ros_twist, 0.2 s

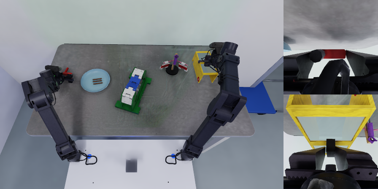R 488 -447 238, 71 3 -71, -3 100 0, 16. L 539 458 41, 86 -16 -49, 18 98 0, 64. Camera -166 -34 928, 52 -2 -85, -1 -100 2

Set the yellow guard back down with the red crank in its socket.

right_twist: {linear: {x: -0.062, y: 0.049, z: 0.082}, angular: {x: -0.02, y: -0.05, z: -0.07}}
right_gripper: {position: 0.001}
left_twist: {linear: {x: 0.000, y: 0.000, z: 0.000}, angular: {x: 0.00, y: 0.00, z: 0.00}}
left_gripper: {position: 0.054}
